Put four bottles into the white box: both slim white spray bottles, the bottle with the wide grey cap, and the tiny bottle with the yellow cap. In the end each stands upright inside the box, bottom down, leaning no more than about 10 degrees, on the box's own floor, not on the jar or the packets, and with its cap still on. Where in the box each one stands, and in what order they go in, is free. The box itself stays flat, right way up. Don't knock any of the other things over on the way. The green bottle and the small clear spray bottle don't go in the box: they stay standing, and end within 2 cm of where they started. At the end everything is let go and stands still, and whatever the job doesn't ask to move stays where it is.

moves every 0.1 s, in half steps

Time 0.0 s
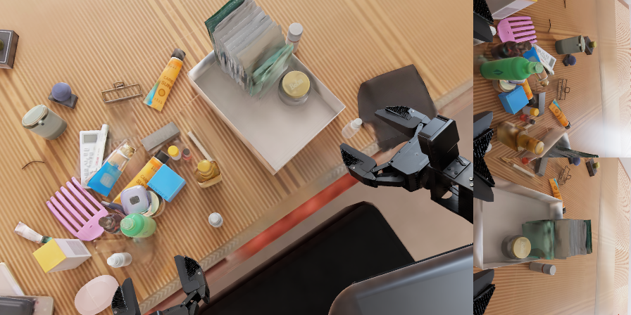C579 R554697306443556560574502568083e640629206 L463699246466557575591501541083e519629127

L486504492498502499500
L473510482494502498500
L455520473487506498469e437500484
L447526470484510495469e417504484
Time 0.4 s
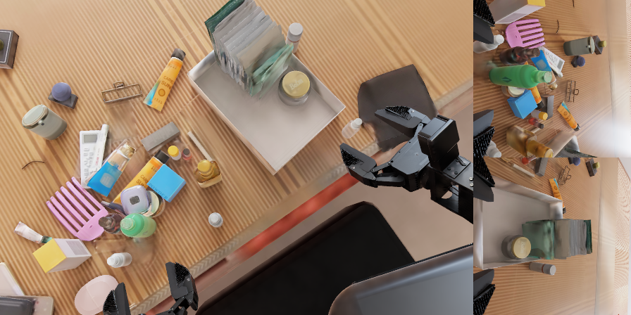C579 R554697306443556560574502568083e640629206 L457702242470563572592500538073e513630126

L441532468481510495473
L449534471482510494485
L465518486490506497500
L471518488493504500500
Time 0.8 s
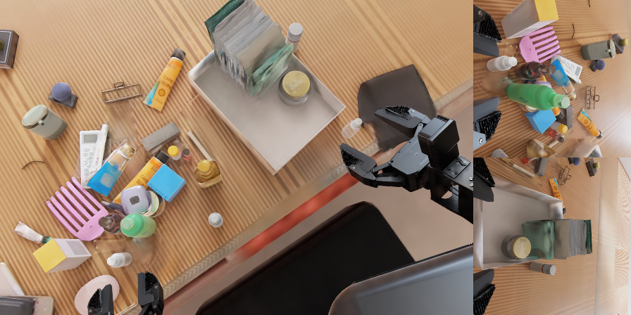C579 R554697306443556560574502568083e640629206 L449708237477571566594500533052e502632126

L477524487490506497500
L474526485490506497500
L478516493494504498500
L486510495
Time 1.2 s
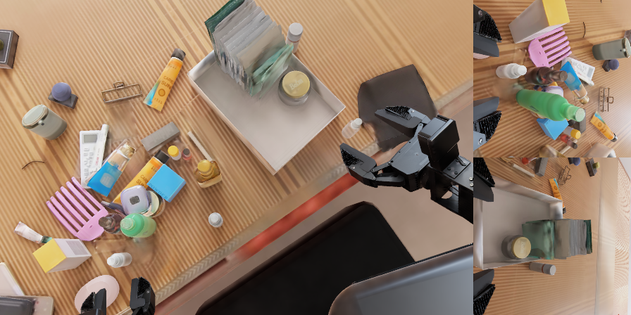C579 R554697306443556560574502568083e640629206 L445713234480576562595500530052e496633127

L490506497497502500500
L491510496
L491512496498502499500
L491510496497502498500
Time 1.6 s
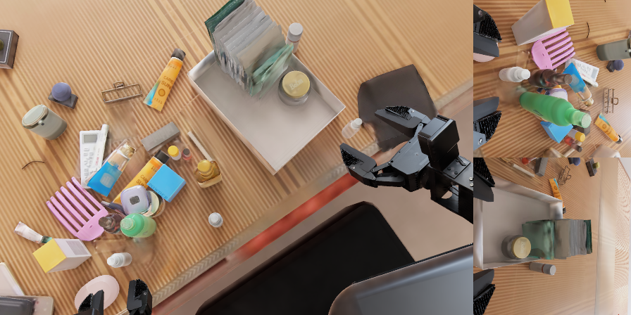C579 R554697306443556560574502568083e640629206 L444715233482577561596500529052e494633128

L490508497
L490508497
L492506497497500500500
L496502499
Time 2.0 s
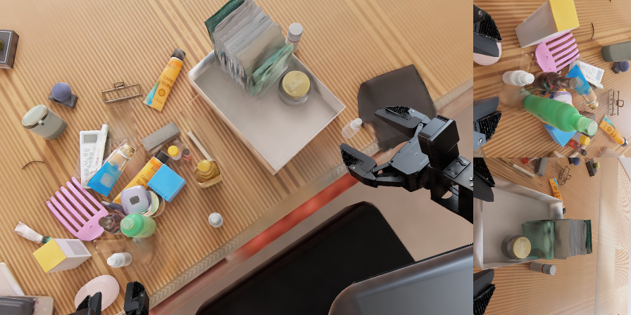C579 R554697306443556560574502568083e640629206 L442717232482578560596500529052e493634128

hold
hold
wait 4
L500508510
L499516517
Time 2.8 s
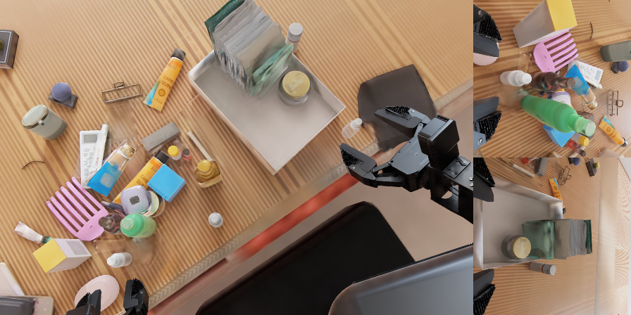C579 R554697306443556560574502568083e640629206 L442717233482578560596500529052e492634129

L495530529
L492540537
L490544540
L490544540
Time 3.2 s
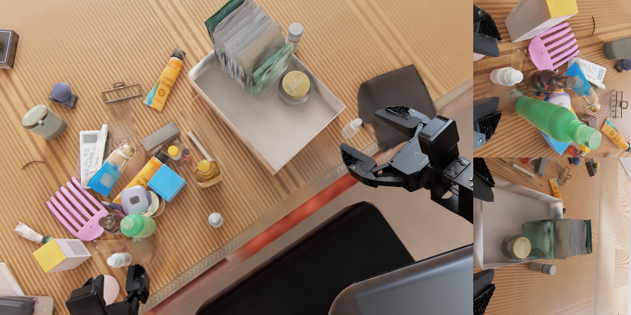C579 R554697306443556560574502568083e640629206 L441726241482578560596500529052e489641135

L489540534
L491534531
L494524521
L498516513
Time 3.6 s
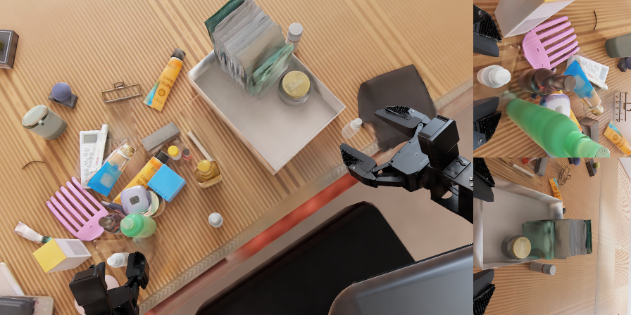C579 R554697306443556560574502568083e640629206 L439732246482578560596500528052e486645141

L498508506500500500460
L500502503500500500460
L500500500500500500460
L501502498500500500474
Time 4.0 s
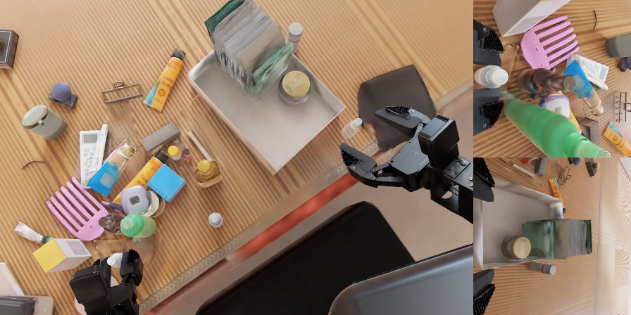C579 R554697306443556560574502568083e640629206 L439732246482578560596500528028e486646142

L501502498500500500474
L500502500500500500474
L497486500
L496470502
L490434507
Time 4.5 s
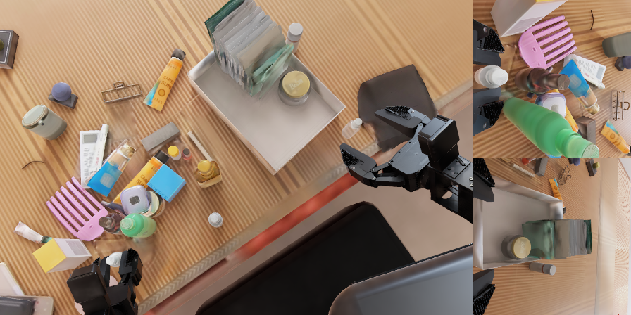C579 R554697306443556560574502568083e640629206 L439728247483578560596500528028e486645141

L484408508
L479390511
L479388511
L478384513
